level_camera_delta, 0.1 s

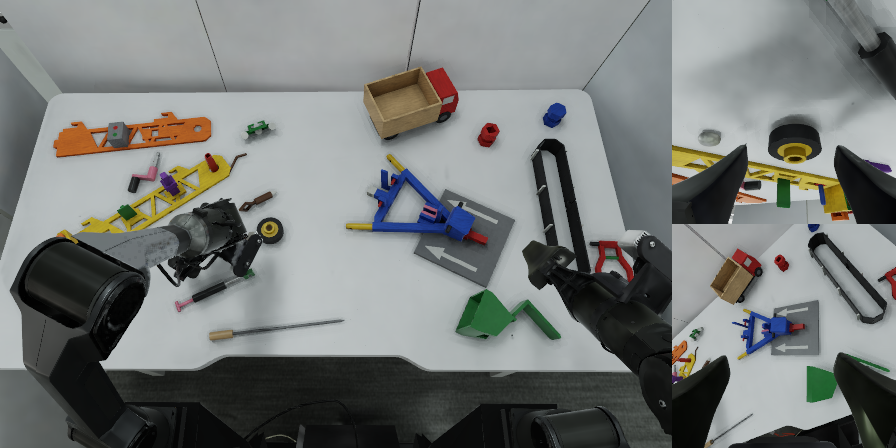R 275 589 191, -11 71 70, 80 48 -36, 90. L -274 811 315, -46 86 20, -40 -1 -91, 75. Camera 847, -2 92 40, 100 2 0

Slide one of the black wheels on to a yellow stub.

R500500500500500500501 L495511499500498499499
